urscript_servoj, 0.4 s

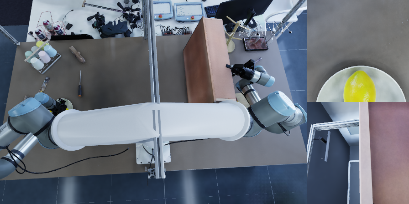R joints 71 -87 76 68 114 146, 437 -525 413, 34 93 16, 0 17 -99, 16. L joints -54 -61 -108 -133 -125 74, 294 688 103, 0 0 -100, -86 51 0, 87. Camera -170 -5 1633, 31 -1 -95, -6 -100 0
servoj([1.2475, -1.5228, 1.3198, 1.1949, 1.9844, 2.5553]) # right
rq_move(208) # right
servoj([-0.9372, -1.0684, -1.8918, -2.3162, -2.1798, 1.2834]) # left
rq_move(3) # left

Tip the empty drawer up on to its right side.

servoj([1.2418, -1.5142, 1.2970, 1.2283, 1.9696, 2.5619]) # right
rq_move(254) # right
rq_move(4) # left
